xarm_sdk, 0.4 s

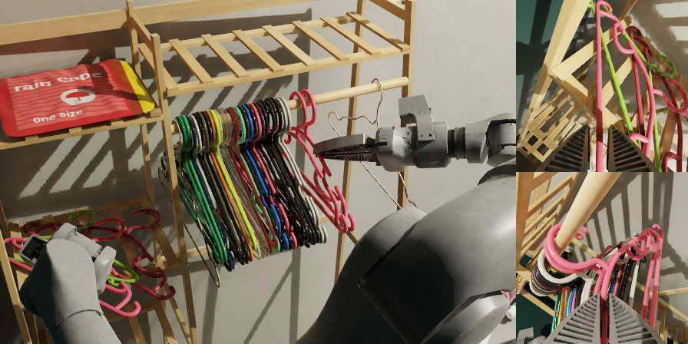R 563 -155 192, 79 55 -25, 18 -61 -77, 8. L 663 322 10, 62 -17 -76, 33 -83 45, 23. Camera -220 573 824, 68 -50 -54, -59 -81 0
right.set_servo_cartesian([562.7, -154.9, 191.8, -108.0, -35.8, -44.4])
right.set_gripper_position(57)
left.set_servo_cartesian([663.5, 322.2, 10.5, 149.3, -27.5, 37.1])
left.set_gripper_position(164)

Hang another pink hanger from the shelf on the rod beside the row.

right.set_servo_cartesian([561.5, -154.1, 191.2, -108.0, -35.2, -44.0])
right.set_gripper_position(269)
left.set_servo_cartesian([663.7, 322.0, 10.5, 149.2, -27.5, 36.8])
left.set_gripper_position(0)
